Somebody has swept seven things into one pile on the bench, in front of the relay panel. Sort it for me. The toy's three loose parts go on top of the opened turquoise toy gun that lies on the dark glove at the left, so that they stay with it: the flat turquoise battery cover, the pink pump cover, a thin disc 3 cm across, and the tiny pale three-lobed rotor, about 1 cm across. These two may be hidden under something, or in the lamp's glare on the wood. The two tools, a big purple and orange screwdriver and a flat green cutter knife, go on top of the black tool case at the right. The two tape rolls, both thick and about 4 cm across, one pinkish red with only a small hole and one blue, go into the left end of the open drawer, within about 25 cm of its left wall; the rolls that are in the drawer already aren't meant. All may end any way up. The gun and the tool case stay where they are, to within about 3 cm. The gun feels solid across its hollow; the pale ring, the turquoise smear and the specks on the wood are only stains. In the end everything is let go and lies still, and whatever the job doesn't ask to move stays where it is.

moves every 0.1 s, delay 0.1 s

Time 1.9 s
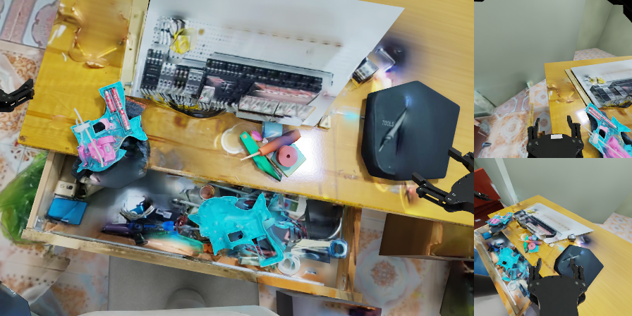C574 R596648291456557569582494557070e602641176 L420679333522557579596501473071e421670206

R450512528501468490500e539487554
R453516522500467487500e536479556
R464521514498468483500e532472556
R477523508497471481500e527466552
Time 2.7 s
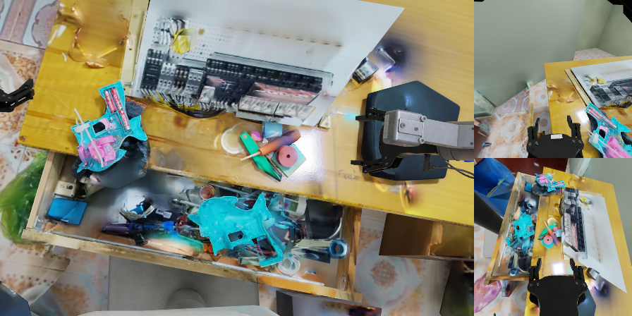C574 R574664303447583520509483598070e626622212 L420679333522557579596501473071e421670206

R504503500499498496500e501493506
hold
hold
hold
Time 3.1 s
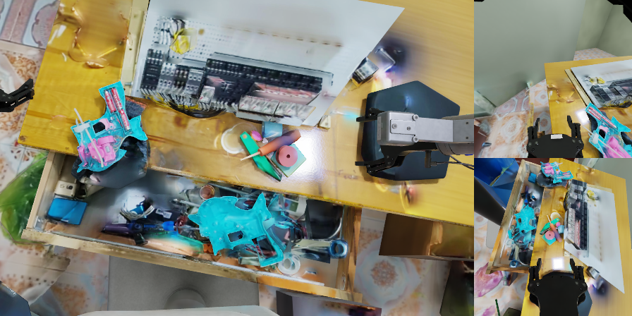C574 R576665303452586517505484599070e627617215 L420679333522557579596501473071e421670206

hold
Re500499501
R499502500500498500500e500501501
R497504500501496500500e499503502
R496504501502495500500e499505502
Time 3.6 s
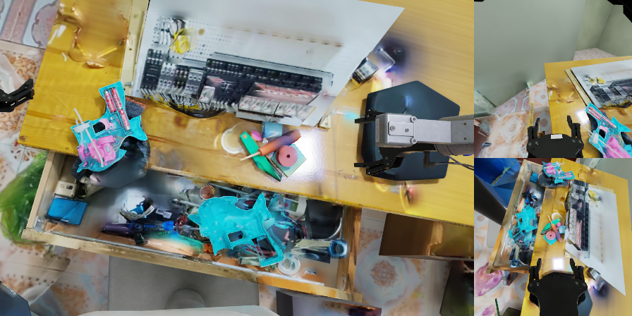C574 R575666302451586515502484599070e627618215 L420679333522557579596501473071e421670206

R494505502503494500500e498507503
R492507502504493500500e498510504
R489508501504491500500e497511505
R486509501505489500500e497510507
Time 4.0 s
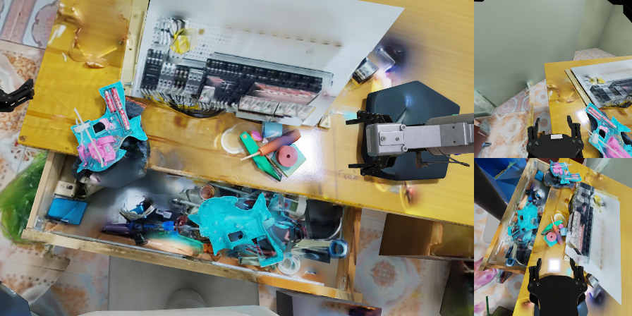C574 R572669303451586514492480598070e626620217 L420679333522557579596501473071e421670206

R484509502506487500500e497511509
R481509501506486500500e496511511
R479508501506485500500e496511513
R476508501507483500500e495510516
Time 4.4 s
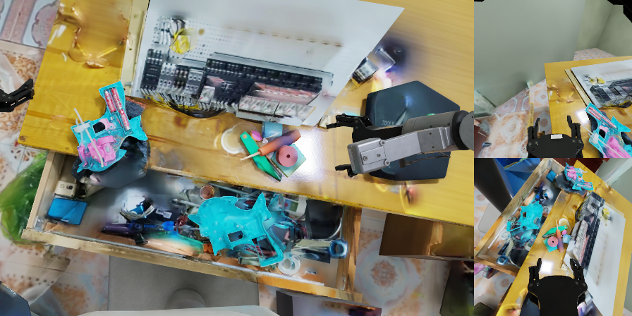C574 R566674302450586510473473592070e625624220 L420679333522557579596501473071e421670206

R475508501507481499500e494510518
R474508501508480498500e494508521
R475507502509479497500e493507522
R474506500508477497500e493505524
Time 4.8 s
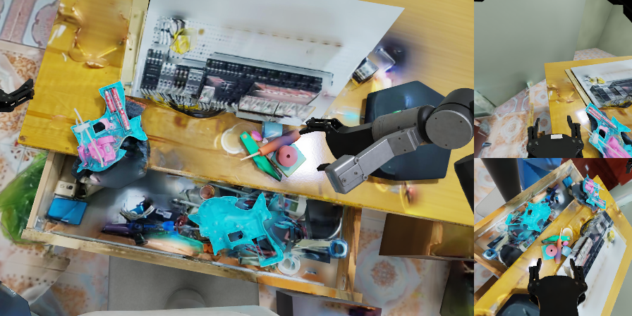C574 R556679302450587505447466578070e623627227 L420679333522557579596501473071e421670206

R476506500508477496500e493502525
R479506501509477495500e492500525
R481505500509476494500e492498525
R485505500508476493500e492495525
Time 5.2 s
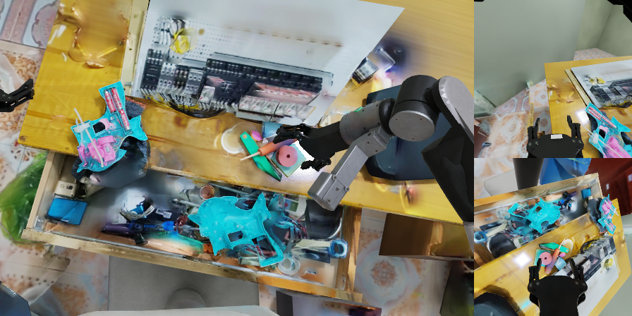C574 R547683301457590498422463551070e621627237 L420679333522557579596501473071e421670206

R489504501508476493500e492493524
R493504502508477492500e492492523
R497504503508479491500e492490521
R501503504507479491500e493488520
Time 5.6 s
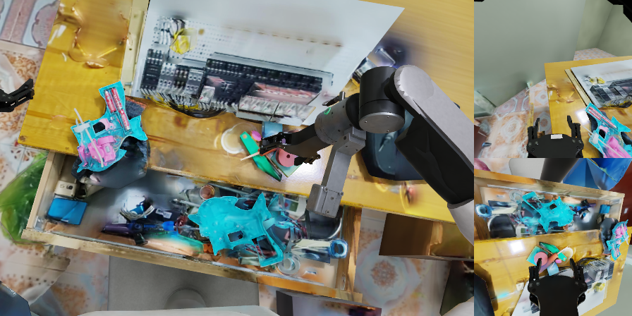C574 R544686301469595495406470517070e618623247 L420679333522557579596501473071e421670206

R503502504506480490500e493486519
R507501506506482490500e493486517
R509500507506484490500e494487513
R511500507505486491500e495488511
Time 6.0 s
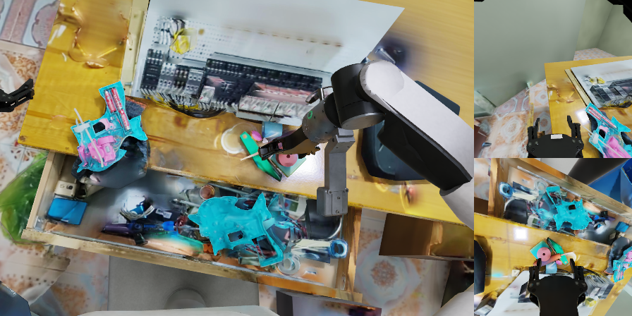C574 R546688302485599496402484488070e616617254 L420679333522557579596501473071e421670206

R510499506504487492500e496489509
R510499506503490493500e496490508
R508498506502492494500e497492506
R506498505502494496500e497494504
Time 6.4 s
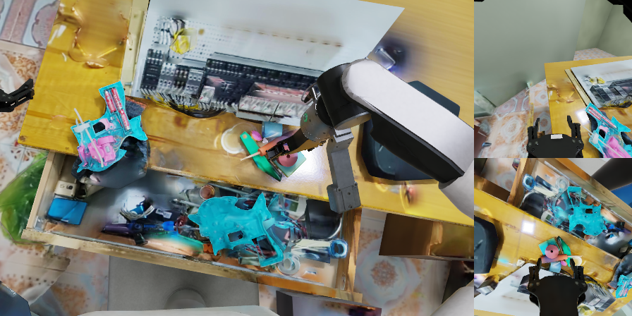C574 R550688303497600499405496471070e615613257 L420679333522557579596501473071e421670206

R504498504502497497500e499498502
R502499501e499500501
hold
hold
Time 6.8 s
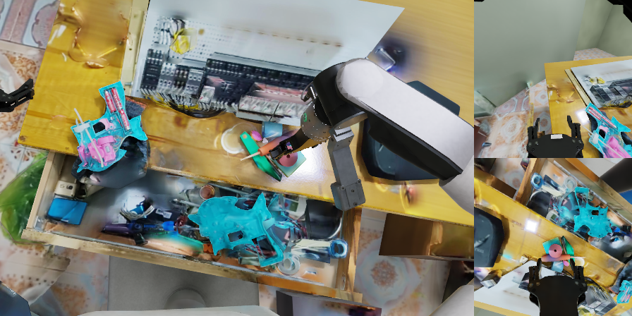C574 R552688304500600500406500467070e614611259 L420679333522557579596501473071e421670206

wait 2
R499506501500500500494
R499512501500500500494
R499515499499500501488
R500515499499500501489e498494503
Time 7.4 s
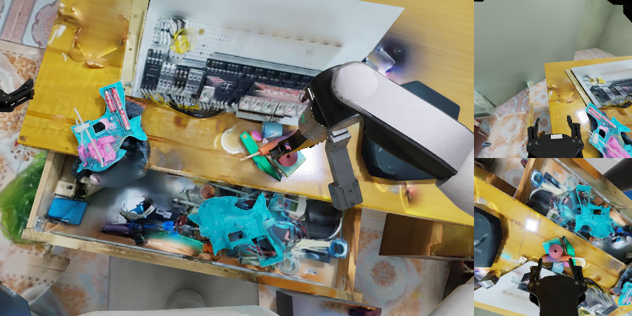C574 R552690305500600501406501466063e614611259 L420679333522557579596501473071e421670206

R500516499499501500493e497491505
R502513502
R501514501
R501516499
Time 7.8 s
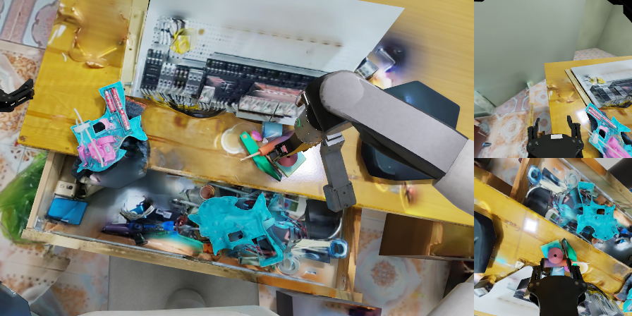C574 R552696305500600501406501467055e613610260 L420679333522557579596501473071e421670206

R500516498e497496505
R500516499e496493506
R502510502
R501508501
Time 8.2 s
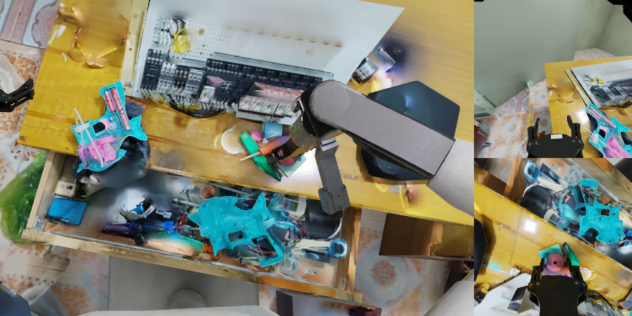C574 R552702304500600500406500467055e612610262 L420679333522557579596501473071e421670206

R500506500
R501506499
R501504500
R500502500e499495502
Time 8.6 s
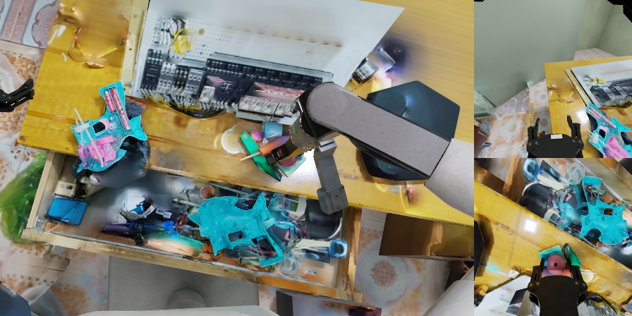C574 R552704305500600500406500467055e612610262 L420679333522557579596501473071e421670206

R500501499500500500494e499495502
R501499502500500500494
R500500500500500500488
R500500500500500500488
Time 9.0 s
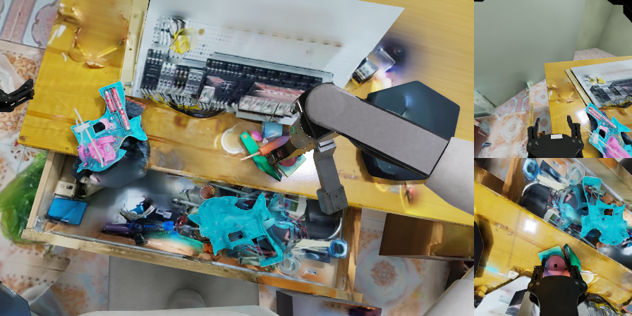C574 R552705305500600500406500467048e611609263 L420679333522557579596501473071e421670206

R500500500500500500488
R500500500500500500488
R500500500500500500494
R500500500500500500494
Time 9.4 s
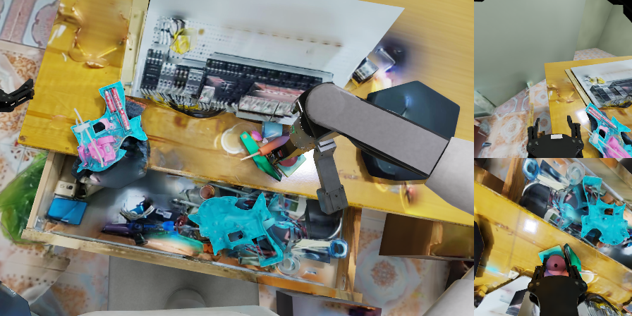C574 R552705305500600500406500467044e611609263 L420679333522557579596501473071e421670206

R500494500500500500494
R500488500500500500504
R500489501
R501489500
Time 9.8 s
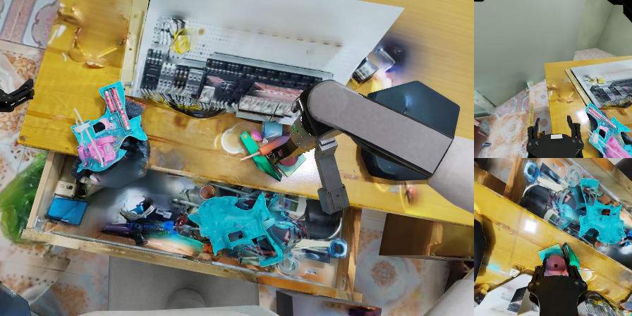C574 R551702304500600500406500467044e611608262 L420679333522557579596501473071e421670206

R501487498
R501489500e500486500
R500490498e500485500
R500487495
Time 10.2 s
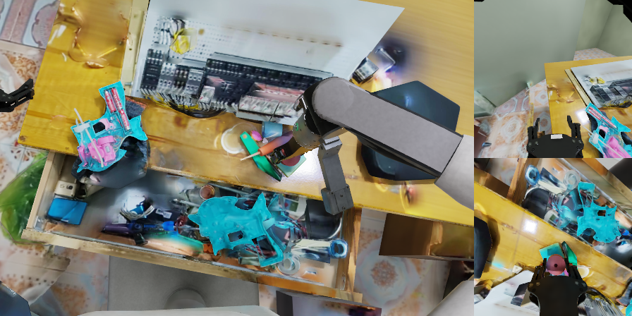C574 R552698304500600500406500467044e612605262 L420679333522557579596501473071e421670206

R499490496
R500492495
R500491491
R499492493e501487498
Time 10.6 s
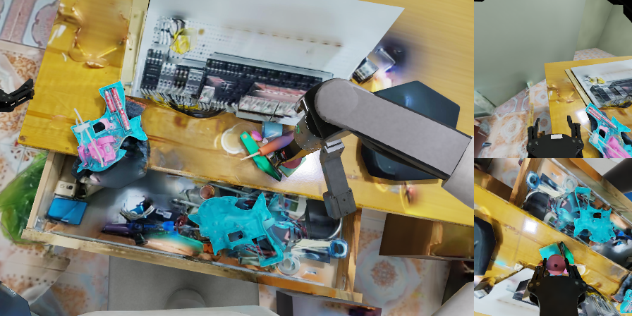C574 R551694301500600500406500467044e613602261 L420679333522557579596501473071e421670206

R499492493e501486498
R500490492
R500492494
R500492494
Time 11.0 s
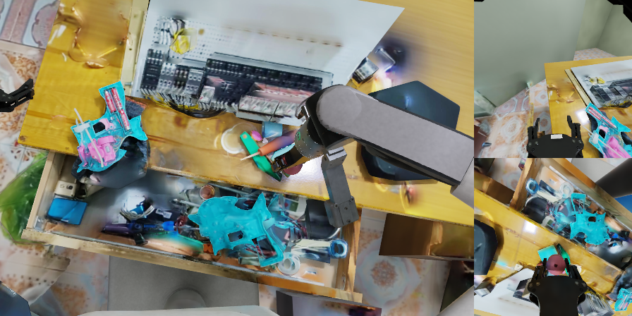C574 R550691298500600500406500466044e614598260 L420679333522557579596501473071e421670206

R499491491
R499493493e500487497
R500497498e499489499
R501498502
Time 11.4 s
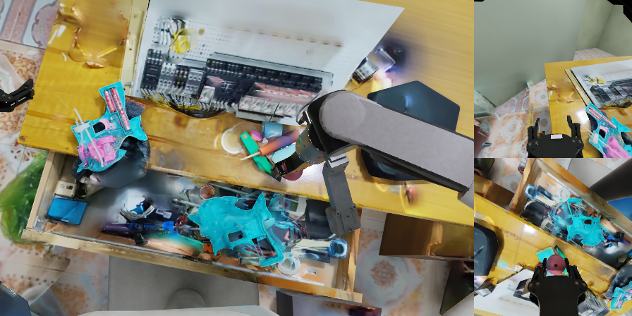C574 R550689294500600500406500467044e614596258 L420679333522557579596501473071e421670206

hold
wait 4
R496500500e498500502
R483503501501500501500e492501510
R466507501503499502500e482504521
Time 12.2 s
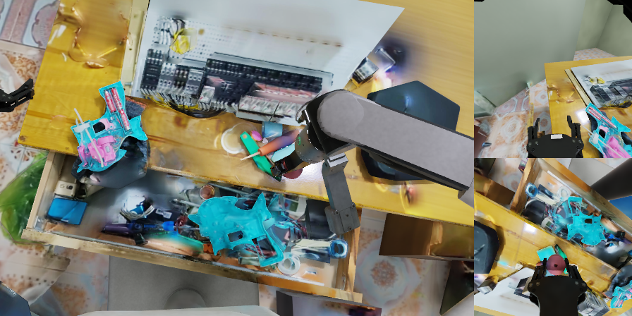C574 R548689295500600501406500467044e612595260 L420679333522557579596501473071e421670206

R449510498503498503500e473507529
R435512490503498505500e465512534
R424512483503498507500e459517535
R419511473501497509500e454521533
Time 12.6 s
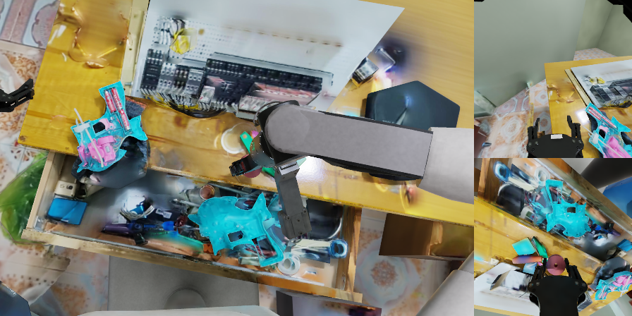C574 R526692296494600508406497467044e602598272 L420679333522557579596501473071e421670206

R417508464499497511500e452523528
R423505460498499511500e454524522
R433501461498499510500e459523516
R449499466498499508500e468519510
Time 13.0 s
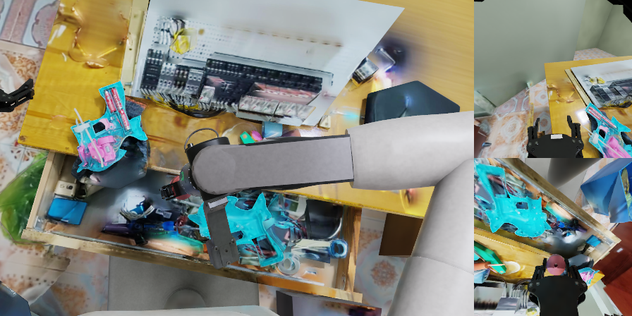C574 R494694284479597509407483466044e584606283 L420679333522557579596501473071e421670206

R470499477498500505500e480513505
R488500490e492506502
R497500497
hold
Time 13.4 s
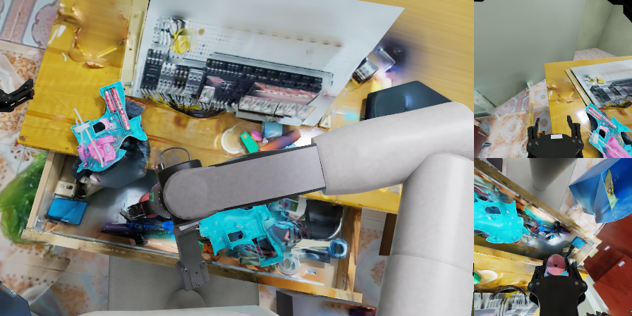C574 R482694277473596507409477466044e576610286 L420679333522557579596501473071e421670206

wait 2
R496508499499500500500e495502501
R486528499497501499500e479504504
R477551500496501499500e460506506
R474565503497501499500e449508505
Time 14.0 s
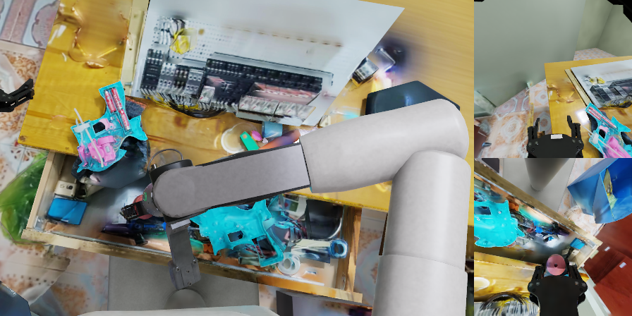C574 R478701277473596505409476467044e570611287 L420679333522557579596501473071e421670206

R477566510501500498500e446509501
R481555514504499499500e451508498
R487535511504498499500e467505497
R496515505e486502498
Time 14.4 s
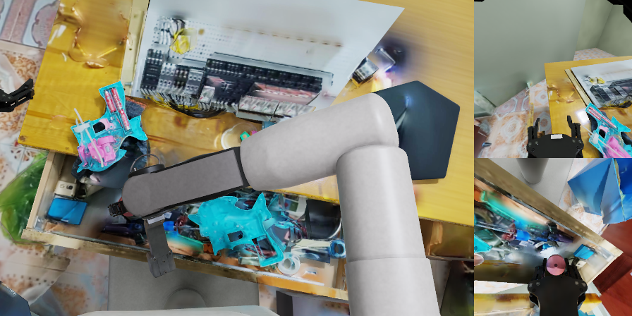C574 R468724281473596506409476467044e552614288 L420679333522557579596501473071e421670206

R499503501
hold
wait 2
R499506501
R497512501
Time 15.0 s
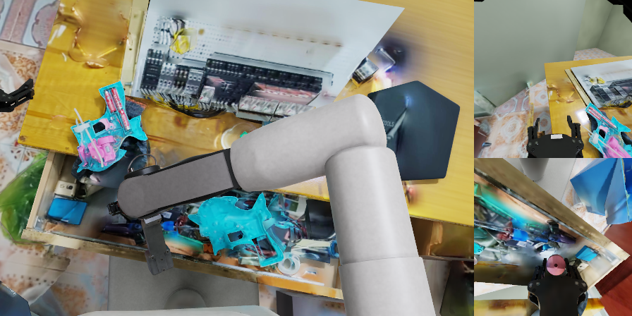C574 R467726282474596507409477466044e549615288 L420679333522557579596501473071e421670206

R498510500e504519497
R498509499e507521496
R497511499
R498511500
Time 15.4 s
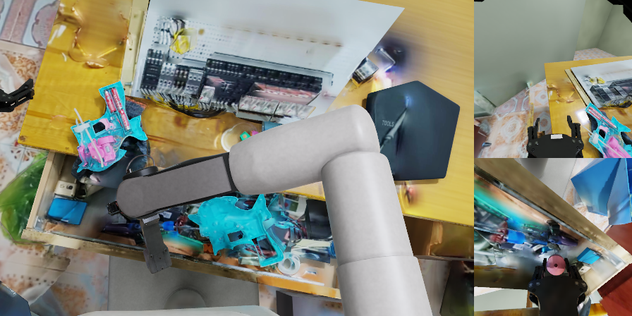C574 R466730282474596507409478465044e549621287 L420679333522557579596501473071e421670206

R498508500
R498507499e505516496
R499504499e506514496
R500503498
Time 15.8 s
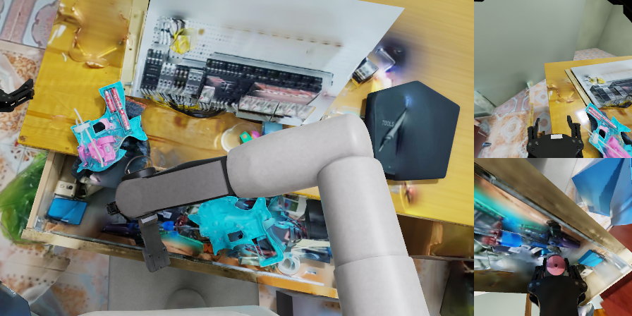C574 R465733282474596507409478465044e549625286 L420679333522557579596501473071e421670206

R500501501500501500514
R500500501500501500513
R500500501500500500508
hold
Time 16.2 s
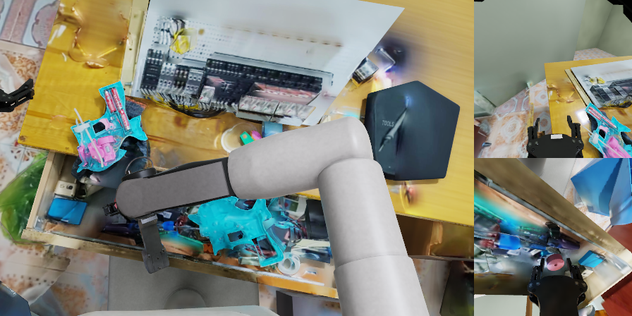C574 R465734282474596507409477466055e550626285 L420679333522557579596501473071e421670206

hold
hold
R502494500
R504488499
R503487499
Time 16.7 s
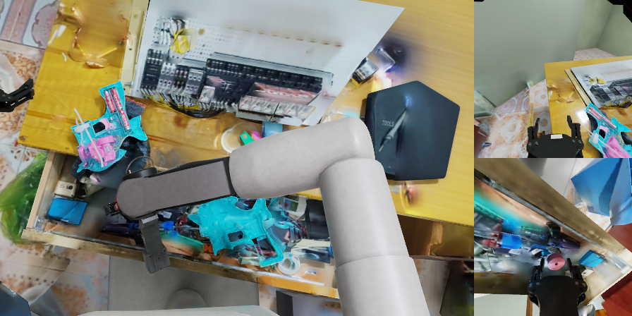C574 R466733282474596507409478466055e551626285 L420679333522557579596501473071e421670206

R503487500e512501501
R504486500e514502500
R502488497
R501493497
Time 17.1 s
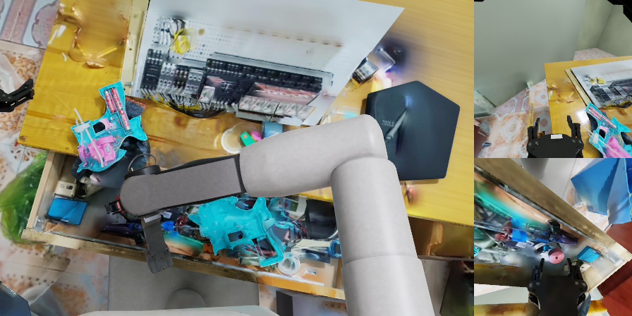C574 R468727282474596507409478466055e555625286 L420679333522557579596501473071e421670206

R500497499
hold
hold
R503492500e506496501
R511474498499501500500e518488503
